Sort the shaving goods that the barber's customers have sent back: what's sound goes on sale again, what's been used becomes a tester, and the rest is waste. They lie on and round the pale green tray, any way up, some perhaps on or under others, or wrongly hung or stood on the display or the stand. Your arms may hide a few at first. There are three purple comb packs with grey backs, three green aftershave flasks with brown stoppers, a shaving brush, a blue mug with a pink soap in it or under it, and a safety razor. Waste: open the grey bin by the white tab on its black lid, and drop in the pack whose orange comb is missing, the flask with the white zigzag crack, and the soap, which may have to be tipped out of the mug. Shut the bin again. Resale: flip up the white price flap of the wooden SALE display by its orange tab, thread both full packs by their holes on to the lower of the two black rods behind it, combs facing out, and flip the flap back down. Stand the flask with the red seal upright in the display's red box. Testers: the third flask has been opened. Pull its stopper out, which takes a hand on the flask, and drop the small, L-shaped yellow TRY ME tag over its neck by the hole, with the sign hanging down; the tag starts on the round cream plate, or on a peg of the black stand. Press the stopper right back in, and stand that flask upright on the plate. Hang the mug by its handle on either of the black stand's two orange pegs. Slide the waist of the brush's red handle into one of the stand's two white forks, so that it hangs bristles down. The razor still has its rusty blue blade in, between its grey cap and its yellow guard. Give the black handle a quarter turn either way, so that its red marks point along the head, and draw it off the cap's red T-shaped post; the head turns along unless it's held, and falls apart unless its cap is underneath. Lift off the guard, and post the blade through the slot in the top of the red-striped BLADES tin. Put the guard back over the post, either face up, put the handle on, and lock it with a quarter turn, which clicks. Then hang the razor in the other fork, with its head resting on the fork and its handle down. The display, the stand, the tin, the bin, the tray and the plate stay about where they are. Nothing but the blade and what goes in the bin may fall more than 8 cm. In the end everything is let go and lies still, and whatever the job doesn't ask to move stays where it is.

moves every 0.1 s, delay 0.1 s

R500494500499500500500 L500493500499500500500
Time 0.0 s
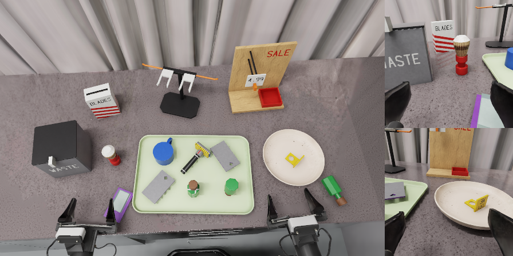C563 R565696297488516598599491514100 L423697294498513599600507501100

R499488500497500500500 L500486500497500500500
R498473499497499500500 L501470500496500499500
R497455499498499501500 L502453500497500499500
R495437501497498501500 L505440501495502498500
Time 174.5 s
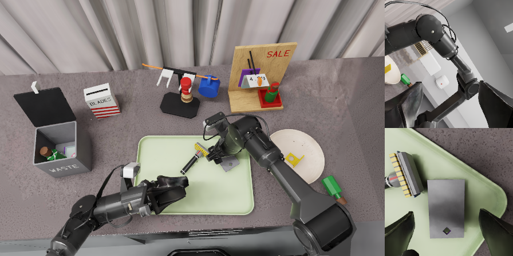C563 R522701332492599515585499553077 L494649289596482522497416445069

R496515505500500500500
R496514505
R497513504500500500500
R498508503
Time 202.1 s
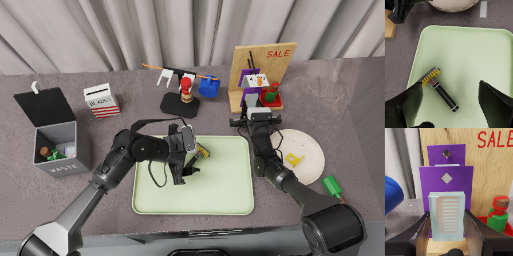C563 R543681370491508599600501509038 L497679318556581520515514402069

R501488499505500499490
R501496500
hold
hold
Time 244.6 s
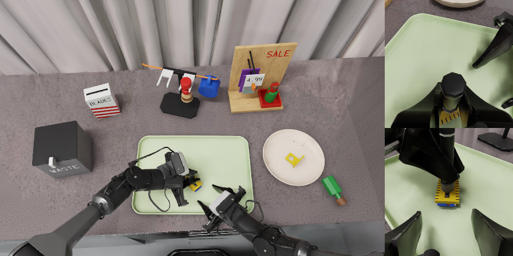C563 R505705299438547562571499571059 L499701311571566526532502405016

R486501511501507502500
R491504512500506501500
R493506512500503500500 L499502499
R494507511 L499502499
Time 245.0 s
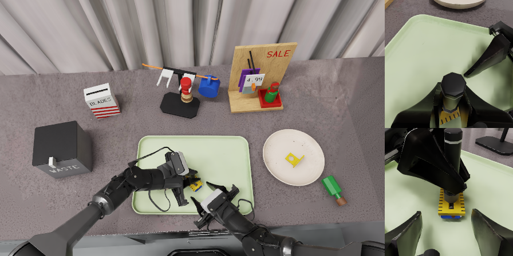C563 R500706303441546567574498567059 L499701311572565526532501405016

R495506510
R497503508 L499502500
R498502507499502501500
R498502508
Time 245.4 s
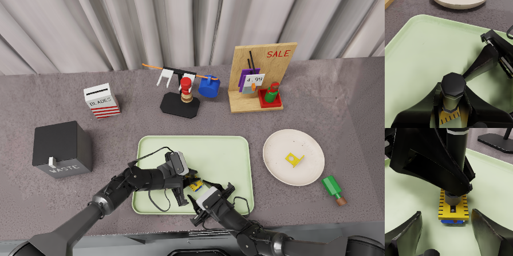C563 R498708304441546566574498567059 L499701311572565526533501406016

R499502509
R499503509
R499501507
R500499505
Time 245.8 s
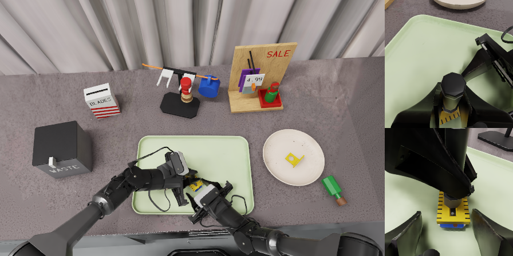C563 R497710306442547566574498567059 L499701311572565526533501406016

R502499504
R503499503
R503499503
R503499502
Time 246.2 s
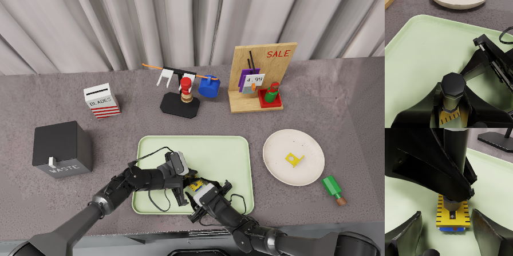C563 R497710307442547567575498566059 L499701311572565526533501405016

R502499501
R501499500500501500468
R501500500500501500468
R500499500500501500481
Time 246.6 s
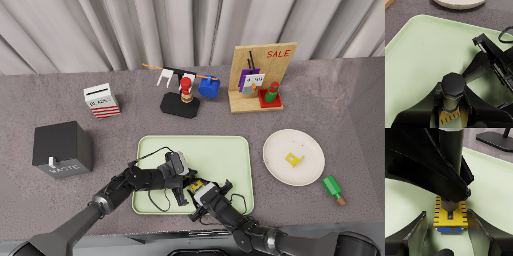C563 R497709308442547567576499565042 L499701311572565526533501406016

R499500499500500500490
R499500499500500500490
R499500499500500500490
hold
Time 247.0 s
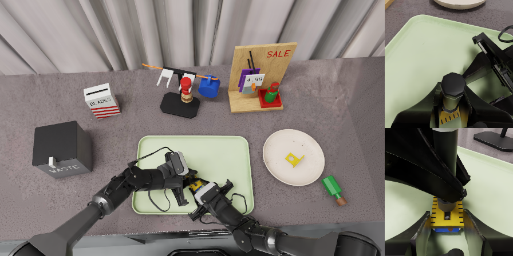C563 R498709308443547568576499565037 L499701311572565526533501406016

hold
hold
hold
R496498496501492500490 L500500498500503500490
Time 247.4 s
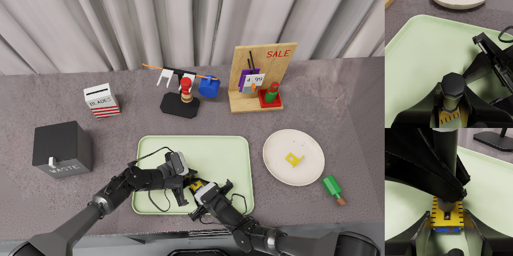C563 R498709308443547568576499565037 L499701311572565526533501405016

R493497493501485501490 L501500497500505500490
R494497493500481500490 L501500497500507500490
R495497493500481499490 L502500497500508500490
R498498494500482499490 L503500498499508500490
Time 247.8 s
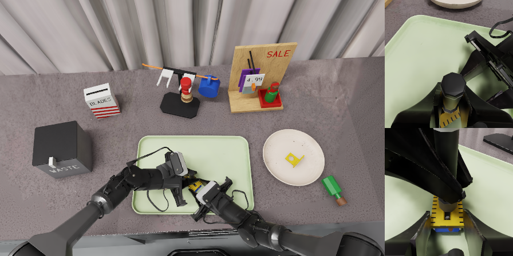C563 R497709307434547559566499575037 L498701310573565523528502404016

R499499495500483499490 L503500499500508500490
R501499496500484500490 L503500499500508500490
R501499496500484500490 L503500499500508500490
R501499497500485500490 L503500499500508500490
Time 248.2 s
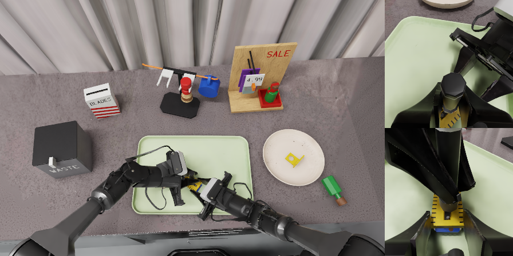C563 R497709307425547547552499585037 L499701309575565517521501402016

R500499498499485500490 L502500500500508500490
R500499499499485500490 L502500500500507500490
R500500499499485501490 L502500500500507500490
R500500499499486501490 L501500500501507500490
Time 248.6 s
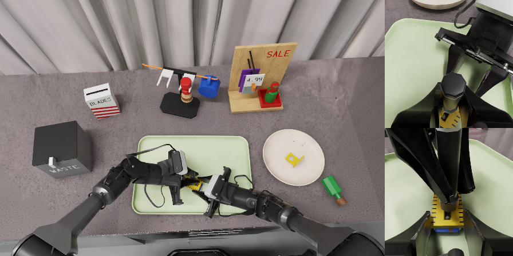C563 R498709308420548535540499592037 L499701309576564512515501401016

R501500499499486501490 L501500500500508500490
R501500499499486501490 L501500500500508500490
R501499500498487501490 L501500500500508500490
R501499502498490502490 L501500501500506500490
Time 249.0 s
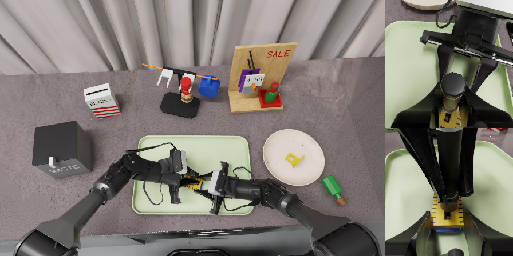C563 R498709308415548520521498598037 L499701309576564506507501400016

R501499505498492502490 L501500502500505500490
R501499506499494502490 L501500502500504500490
R501499505498498502490 L501499502
R501499504498501502490 L501499502
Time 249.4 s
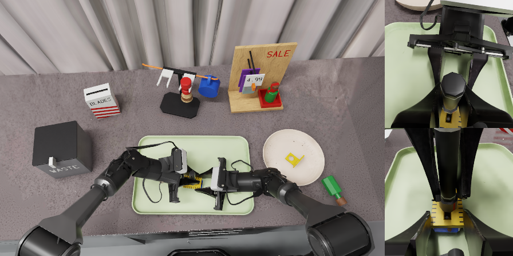C563 R498709309413548510511498599037 L499701309576564503503501400016

R501498504498503502490 L501500502
R501498504498504502490 L501500502
R501499504498504502490 L501499502500501500518
R501499503498504502490 L501499502500500500518
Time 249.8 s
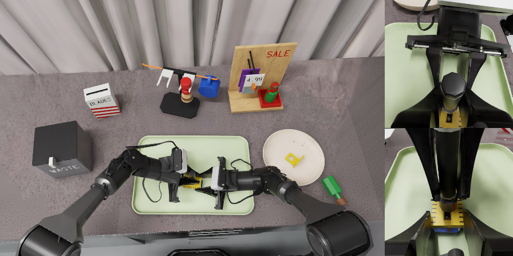C563 R498709309413548510510498599037 L499702309576565502502501400020

R501499503498503502490 L501498502500500499512
R501499504498503502490 L504488501501499497500
R501499504499503501490 L504487501502499496500
R500499503 L504487501501499497500
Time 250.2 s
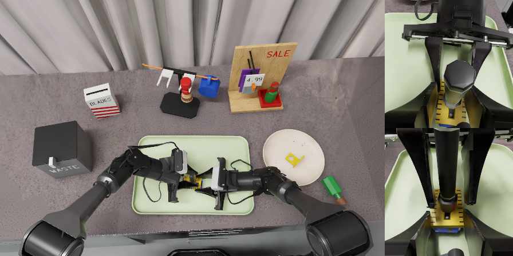C563 R498709309413548510510499599037 L498705309574567500501500400032

R500499503 L504488501502499497500
R501500502 L503491501
L502495500
L501497501
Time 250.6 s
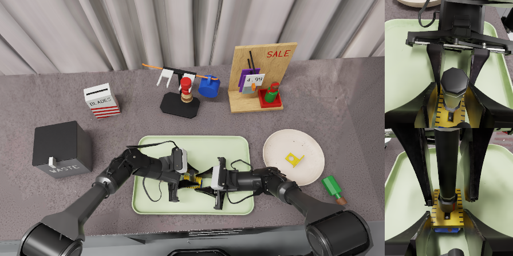C563 R498709309412547510512500599037 L499702309576565502502501400032

hold
hold
hold
hold
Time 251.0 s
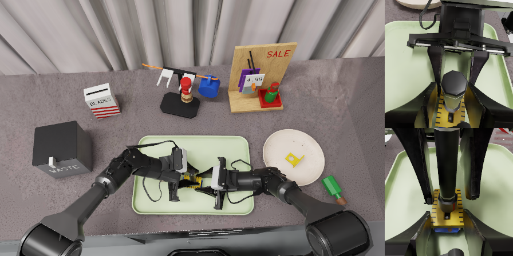C563 R498709309413547511512500599037 L499702310576565502502501400032

hold
L500500502500495500500
L500499504500490500500
L500500504499487500500
L500502501498486500500
L499504500498486500500
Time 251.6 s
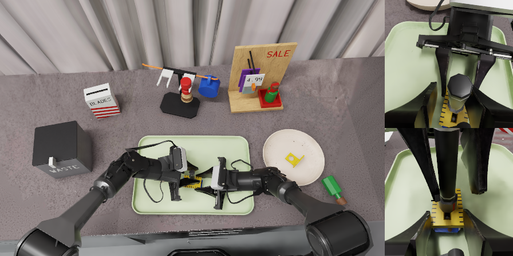C563 R498709309413547511512500599037 L499701311576565511511503401032

L499504500498486500500
L498504501498486500500
L498504502498486500500
L498504502499486501500
